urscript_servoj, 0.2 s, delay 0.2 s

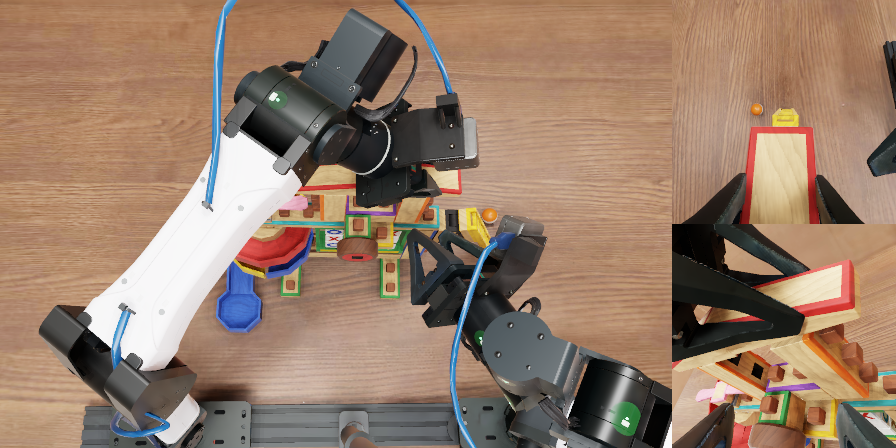R joints 63 37 42 -28 34 54, 199 -76 309, 85 42 -32, 16 -78 -60, 49. L joints -38 101 111 -70 34 45, 268 -75 326, -2 -70 -71, -100 3 0, 31. Camera 26 42 910, 31 -2 -95, -1 -100 2
servoj([1.0932, 0.6445, 0.7263, -0.4927, 0.5876, 0.9361]) # right
rq_move(120) # right
servoj([-0.6569, 1.7674, 1.9345, -1.2149, 0.6018, 0.7787]) # left
rq_move(171) # left

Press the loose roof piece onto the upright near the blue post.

rq_move(121) # right
servoj([-0.6554, 1.7838, 1.9158, -1.2164, 0.5889, 0.7788]) # left
rq_move(255) # left
